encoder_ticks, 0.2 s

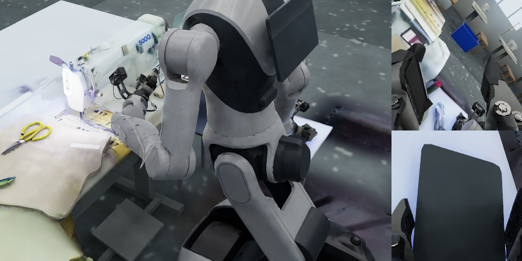R joints -107 -95 126 -50 -23 26 -37, -119 -509 40, -29 -78 -56, -96 25 14, 84. L joints 87 -66 -61 -99 14 -39 -27, 319 -22 440, 29 -95 10, -63 -11 77, 44. Camera -577 1152 1353, 41 -67 -62, -85 -52 0
830,962,3478,1476,1791,2349,1628,84,3041,1301,1358,926,2203,1605,1746,44

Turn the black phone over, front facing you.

795,942,3466,1404,1780,2377,1642,60,3041,1301,1358,926,2203,1605,1746,44
